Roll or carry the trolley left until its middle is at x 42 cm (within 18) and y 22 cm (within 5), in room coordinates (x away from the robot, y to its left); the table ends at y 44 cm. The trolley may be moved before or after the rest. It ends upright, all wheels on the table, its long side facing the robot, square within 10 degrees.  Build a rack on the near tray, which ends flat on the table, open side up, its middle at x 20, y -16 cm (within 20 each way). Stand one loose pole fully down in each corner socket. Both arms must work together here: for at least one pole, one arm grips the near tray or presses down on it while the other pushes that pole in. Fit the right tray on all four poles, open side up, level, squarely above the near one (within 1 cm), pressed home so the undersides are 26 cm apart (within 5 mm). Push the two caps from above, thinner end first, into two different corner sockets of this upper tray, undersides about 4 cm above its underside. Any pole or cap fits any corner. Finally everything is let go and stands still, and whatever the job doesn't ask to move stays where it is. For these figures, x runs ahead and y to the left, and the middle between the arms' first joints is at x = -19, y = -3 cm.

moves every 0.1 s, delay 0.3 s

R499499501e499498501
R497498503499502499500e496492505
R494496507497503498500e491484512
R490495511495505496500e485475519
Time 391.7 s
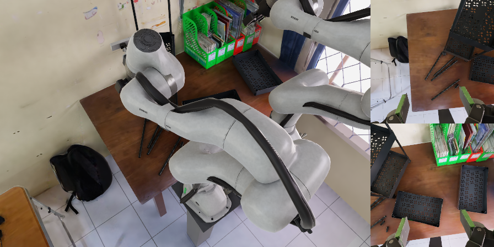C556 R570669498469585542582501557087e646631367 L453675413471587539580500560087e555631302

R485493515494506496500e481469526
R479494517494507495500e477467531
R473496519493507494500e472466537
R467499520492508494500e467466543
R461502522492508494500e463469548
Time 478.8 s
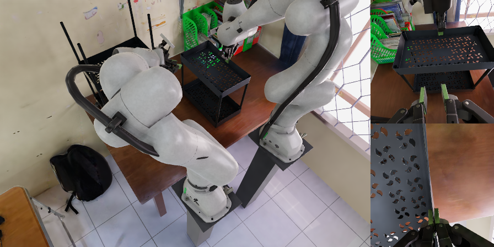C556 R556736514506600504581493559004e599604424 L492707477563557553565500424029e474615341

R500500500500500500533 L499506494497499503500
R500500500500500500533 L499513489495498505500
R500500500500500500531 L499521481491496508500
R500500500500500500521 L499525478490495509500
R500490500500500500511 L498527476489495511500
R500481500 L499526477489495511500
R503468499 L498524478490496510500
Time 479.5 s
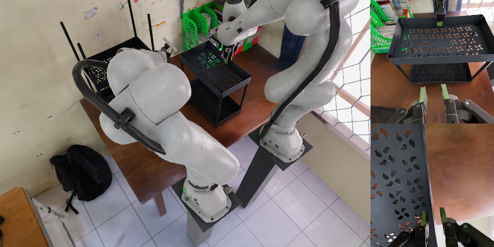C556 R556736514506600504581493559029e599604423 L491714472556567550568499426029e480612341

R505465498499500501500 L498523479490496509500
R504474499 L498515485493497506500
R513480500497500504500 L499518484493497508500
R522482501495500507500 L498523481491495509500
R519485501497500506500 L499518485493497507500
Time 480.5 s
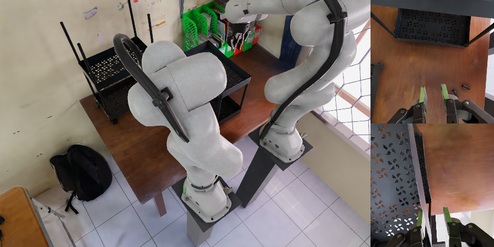C556 R566717514496600497581505559036e601604411 L490736454527592530578498437029e498605347

R528488501495500508500 L500529481489494508500
R528488501494500508500 L502529483489495508500
R528488502494500508500 L502529485489495507500
R522491503495499507500 L502530485489494507500
R517493502497499506500 L502530487490494506500
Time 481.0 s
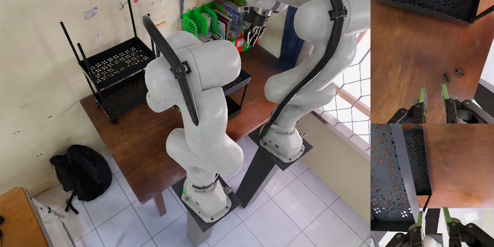C556 R581711515481597487579523557036e605603412 L491752444511599511584497446029e507604361

R507496501 L504530488490494506500
R502499500 L504530488490494506500
L504531488489494506500
L505531487489494505500
L504530488489494505500e533525537
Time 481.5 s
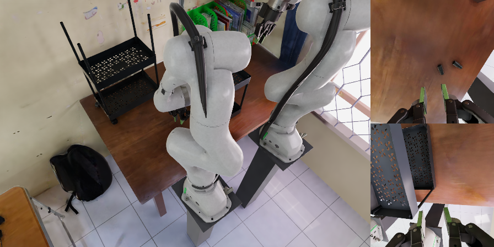C556 R590707516472594480576534556036e607603416 L492768436499600492590497456029e516609380

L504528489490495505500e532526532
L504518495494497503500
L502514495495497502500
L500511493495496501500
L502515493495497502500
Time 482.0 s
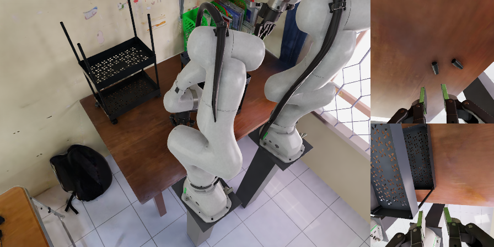C556 R590707516472594480576534556036e607603416 L494783429491596473593499465029e530620398

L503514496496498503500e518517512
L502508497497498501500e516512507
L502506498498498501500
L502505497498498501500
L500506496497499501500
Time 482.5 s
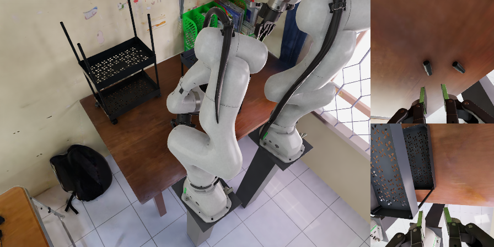C556 R590707516472594481576534556036e607603416 L495790426489593464595499469029e536627405

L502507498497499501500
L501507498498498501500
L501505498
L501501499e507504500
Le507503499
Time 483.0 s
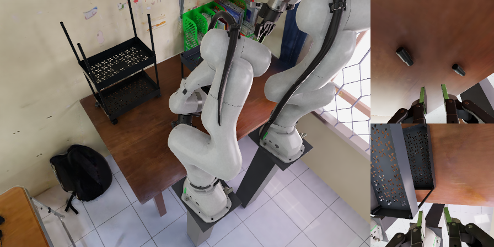C556 R590707516472594481576534556036e607603416 L495793424488591460596500471029e540631407

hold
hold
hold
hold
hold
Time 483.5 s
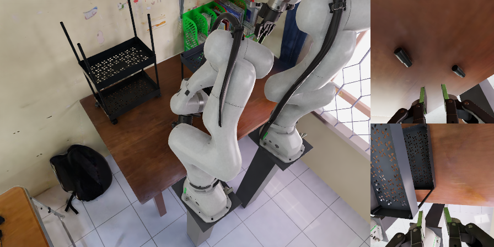C556 R590707516472594481576534556036e607603416 L496794424488591460596500472029e542633408

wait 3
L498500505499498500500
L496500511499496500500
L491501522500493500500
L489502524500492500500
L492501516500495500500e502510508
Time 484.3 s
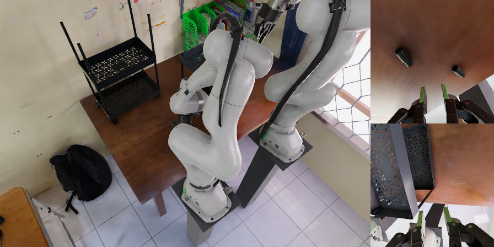C556 R590707516472594481576534556036e607603416 L495793425489591459597500474029e542633408

L495501512499496500500e506510506
L497502511500496501500
L495502514500496500500
L494501511500496499500
L496500507500497499500
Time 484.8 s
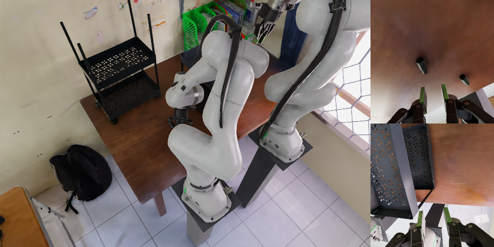C556 R590707516472594481576534556036e607603416 L492793434493591458599500485029e541637411

L498501507500498500500
L498502507500498501500
L497502507500498500500
L496501507500497500500
L497501505e503506503
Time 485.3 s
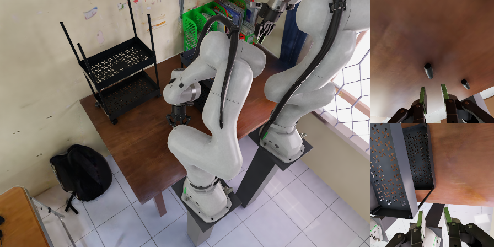C556 R590707516472594481576534556036e607603416 L490793439496591458599500490029e539639413

L499501503e505505502
L501502501
hold
L498501500
hold
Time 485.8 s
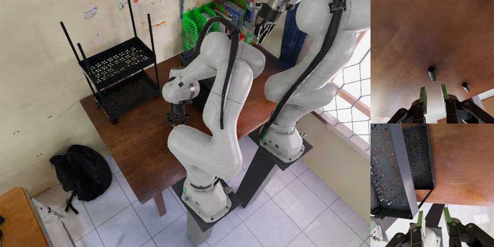C556 R590707516472594481576534556036e607603416 L489794441497591458600500493029e540641414

hold
hold
hold
hold
hold
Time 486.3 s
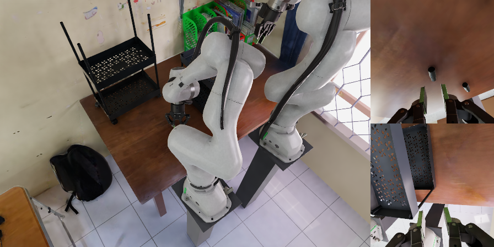C556 R590707516472594481576534556036e607603416 L489794441497591458600500493029e540641415

L500505501
L500510501500498500500
L500517501
L499520501
L500517502
L500513501
L500508501e505511504
L500507500e507510503
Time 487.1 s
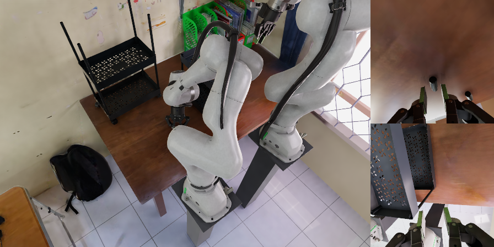C556 R590707516472594481576534556036e607603416 L489801441497591458600500494029e540646418

L500504500500499500470
L501500500500499500470
L499499501500499500473
L499499500500500500483
L500500500500500500486
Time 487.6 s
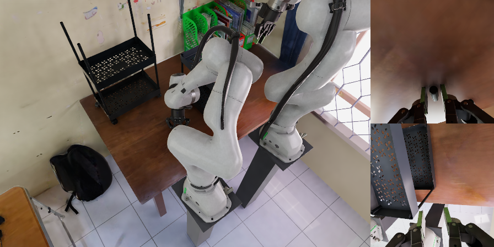C556 R590707516472594481576534556036e607603416 L489805441498591458600500495022e542650420

L500500500499500500486
L500487500502502500486
L499475500505504500490
L504460500510508497490
L508456499512512496490
L511460500513513495490e496454464
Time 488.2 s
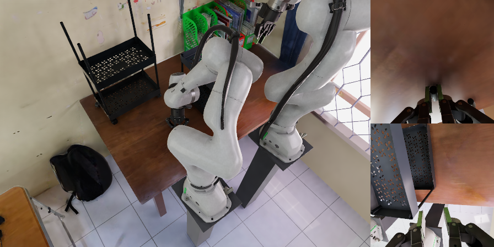C556 R590707516472594481576534556036e607603416 L488802442497592460600500494014e541648418

L512465499512512494490e492461465
L513469502512512494490
L512468502513512494490
L512466501513512494490
L512467500512513494490
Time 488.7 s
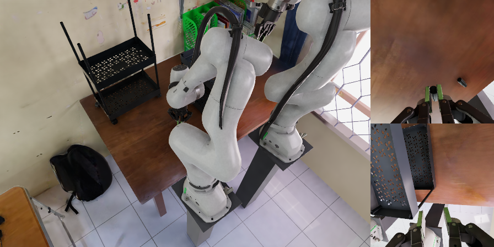C556 R590707516472594481576534556036e607603416 L493782444499598481596495472014e538626401

L513467502512513493490
L513468502512512493490
L513468501512512493490
L514469500512512493490
L515469501512512492490
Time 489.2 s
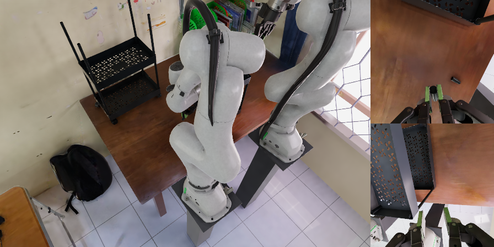C556 R590707516472594481576534556036e607603416 L500765446509600503586494449014e523610381

L515469501511512491490
L517470501510511490490
L518471501510511489490e459507456
L519472501510511488490e459511459
L520472500510511487490
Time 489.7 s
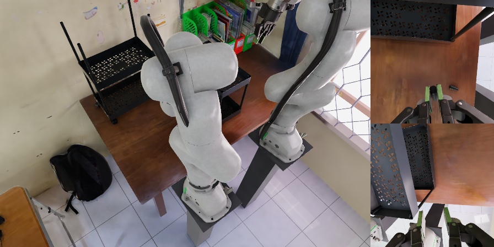C556 R590707516472594481576534556036e607603416 L508748448526594521572496431014e502605357

L521473501510511487490
L522474501509511487490
L523474502508510487490
L522474502508510486490
L523474502508510486490
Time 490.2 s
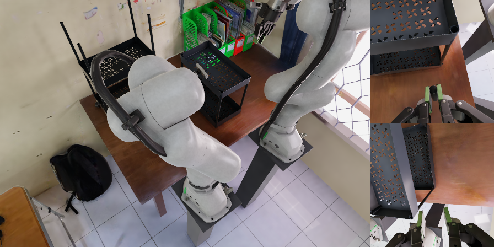C556 R590707516472594481576534556036e607603416 L518734449550581530555497417014e483611337

L523474502508510485490
L524475503508510486490
L525478503508510486490
L524490505505507489490
L520499505503504492490
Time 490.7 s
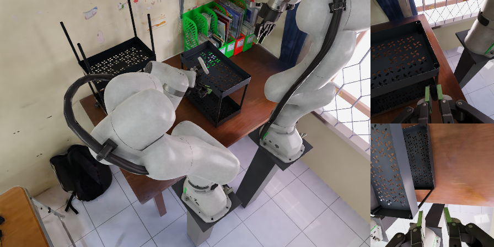C556 R590707516472594481576534556036e607603416 L530720450573561529538498408014e469621330

L516504505502503495490
L513501504501502496490
L508501503501501497490
L507501502501501498490
L507502502501501497490
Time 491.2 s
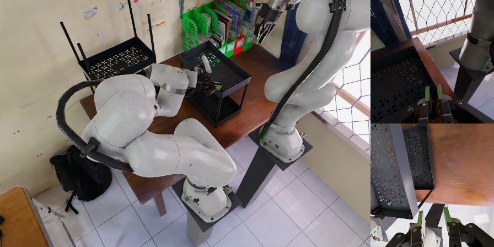C556 R590707516472594481576534556036e607603416 L540717452584548525528500404014e459628336

L508502502
L508501503501500497490
L508501502
L505501501
L502501501
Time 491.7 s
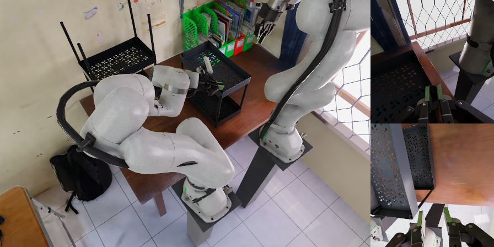C556 R590707516472594481576534556036e607603416 L543717453587544524527500404014e456631340

hold
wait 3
L500503500
L499505500
L499504501
L500504501
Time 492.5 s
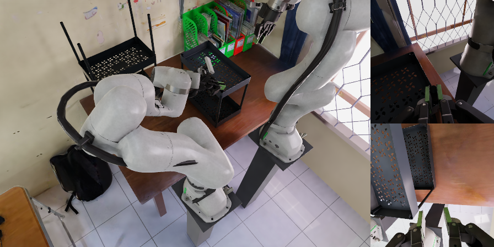C556 R590707516472594481576534556036e607603416 L545718453587543524527500404014e454632342

L500506500
L500505500
L500505500
L500506501
L500505500
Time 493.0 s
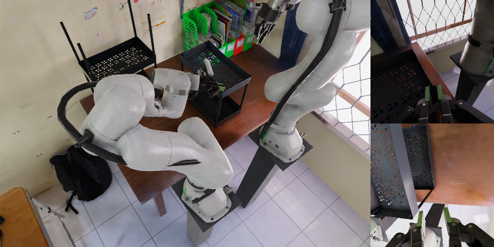C556 R590707516472594481576534556036e607603416 L545721453587543524527500404014e454633343

L501504501
L500505500
L500507500
L500506501
L500502501
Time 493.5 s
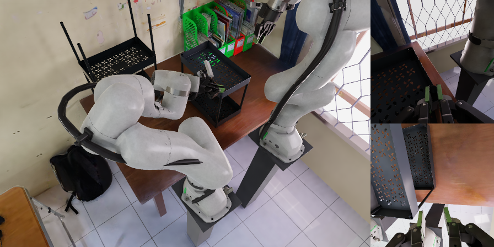C556 R590707516472594481576534556036e607603416 L545723453587543524527500404014e453633345

L500502500
L499502499
L499502499
L499502499
L499502499
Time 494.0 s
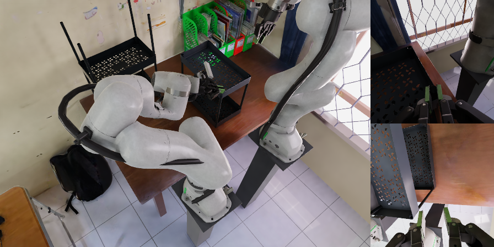C556 R590707516472594481576534556036e607603416 L545724453587542524527500404014e452634346

L500502499
hold
L500502500500501500516
L499502500500501500516
L499501500500500500516
L500499500500500500508
L493496498500500501500
L486495496499499503500
L474493493498498505500
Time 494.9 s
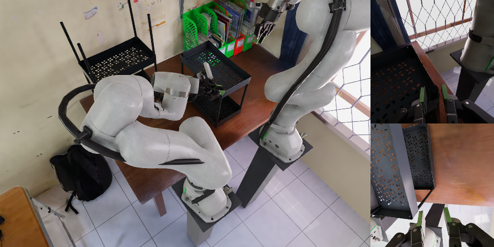C556 R590707516472594481576534556036e607603416 L544725453587542524526500404030e452634345

L470493490497497507500
L468503491495494509500
L471512493493491511500
L474519495492489512500
L475520497492489512500
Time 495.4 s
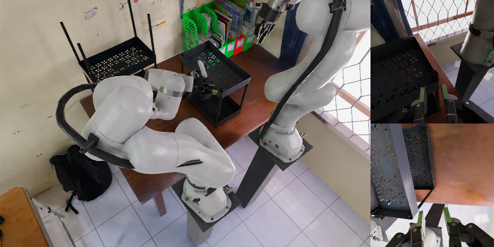C556 R590707516472594481576534556036e607603416 L534723451582550527531499405030e459628338

L474521496492489512500
L474521496492488512500
L474520496492488512500
L474521496492489512500
L476521496492489511500
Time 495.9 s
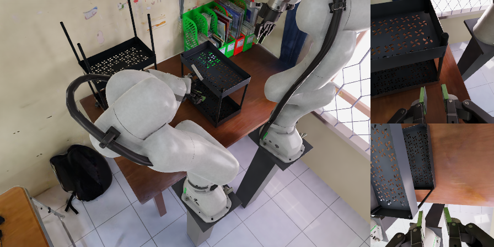C556 R590707516472594481576534556036e607603416 L519733449564570533550495414030e472617336

L478522496491488511500
L481521495490487510500
L482521494490488510500
L485522493490488509500
L487522493490487508500
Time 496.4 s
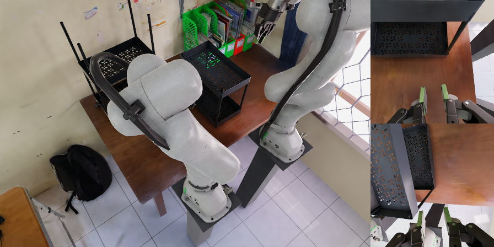C556 R590707516472594481576534556036e607603416 L506745446540586532569494428030e486609345

L492522493489487507500
L494522493488487507500
L497522492488487506500
L499522491488487505500
L503522490489486503500
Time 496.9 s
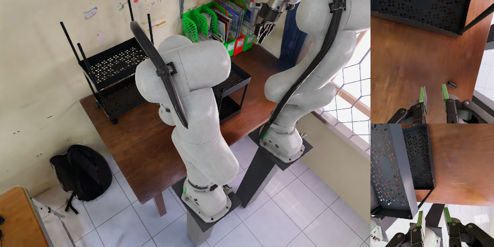C556 R590707516472594481576534556036e607603416 L499756441520596520585493448030e503606362

L505522490488486502500
L507522490488487502500
L506521490488487502500
L508522489488486502500
L508522489488486502500
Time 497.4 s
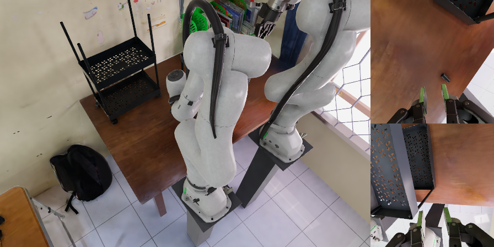C556 R590707516472594481576534556036e607603416 L500768435510599502596491473030e529610380

L508522490488486502500
L507522490488486502500
L508522489488487501500
L507521491490488501500
L505513495494492501500e515519511
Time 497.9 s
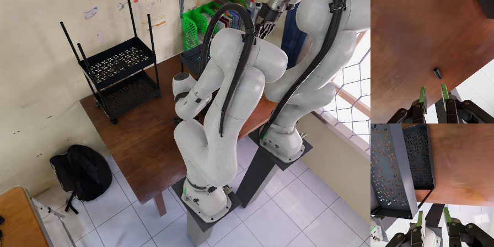C556 R590707516472594481576534556036e607603416 L504780428508598482600492501030e546621392

L504511496495493501500e514517509
L506510495494493501500
L504511496494494501500
L503509498496495500500
L503506498497496499500
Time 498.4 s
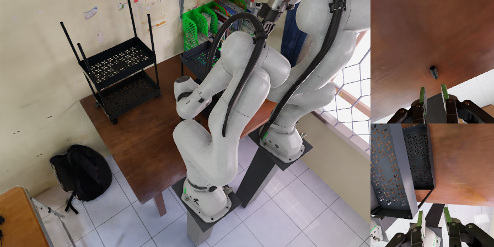C556 R590707516472594481576534556036e607603416 L506788423510594469598496520030e554632399

L503505498497496500500
L503506499497496501500
L503507498497497501500
L503507498497497500500
L502504500498497499500
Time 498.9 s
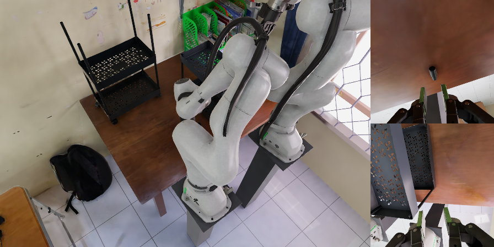C556 R590707516472594481576534556036e607603416 L508792421512592463596498528030e556637403

L501502501
hold
L502500501
hold
hold
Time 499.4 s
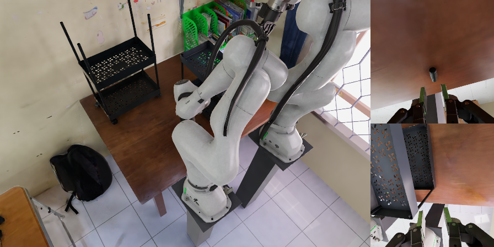C556 R590707516472594481576534556036e607603416 L508794420514591460595500532030e557640405

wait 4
L500505500
L500510501
L500518501
L499522501
L499519500
L499514501
